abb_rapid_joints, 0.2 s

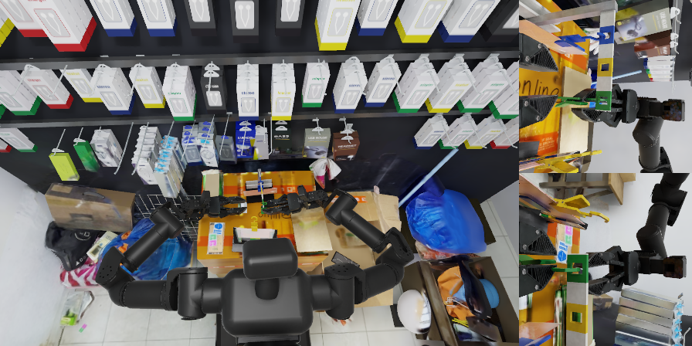R joints -36 -61 46 -118 -51 12 50, 368 -6 147, -9 96 -28, 100 9 0, 12. L joints -16 73 -30 -124 56 8 -40, 379 87 148, 17 -95 -26, -98 -18 0, 30. Camera -81 25 1275, 48 -1 -88, -1 -100 0
T_ROB_R: MoveAbsJ [-36.2,-60.6,46.3,-117.9,-51.4,12.1,49.5], vmax, fine, tool0;
T_ROB_R: g_MoveTo 12.4;
T_ROB_L: MoveAbsJ [-16.2,72.8,-29.6,-123.7,55.6,7.8,-40.2], vmax, fine, tool0;
T_ROB_L: g_MoveTo 30.2;

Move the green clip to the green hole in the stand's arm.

T_ROB_R: MoveAbsJ [-36.1,-59.9,46.7,-117.8,-50.8,12.2,49.2], vmax, fine, tool0;
T_ROB_R: g_MoveTo 0.0;
T_ROB_L: g_MoveTo 31.1;
